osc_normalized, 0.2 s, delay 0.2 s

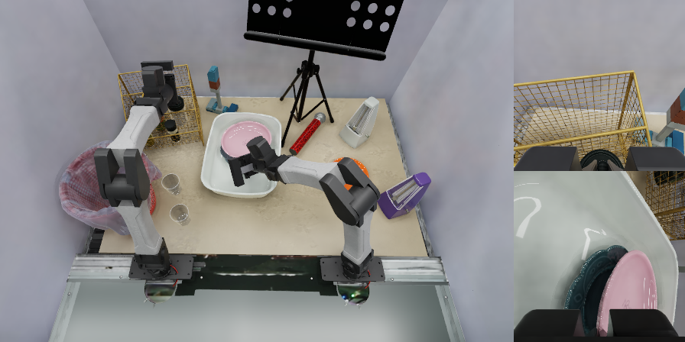R 389 18 65, 51 52 -68, 69 23 69, 1. L 562 307 198, 88 4 -48, 4 -100 1, 10. Camera -169 -5 954, 49 1 -87, 1 -100 0

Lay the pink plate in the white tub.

[-0.003, 0.000, -0.041, -0.003, 0.009, -0.008, 1.00, -0.001, 0.000, -0.030, 0.000, 0.000, 0.000, 1.00]
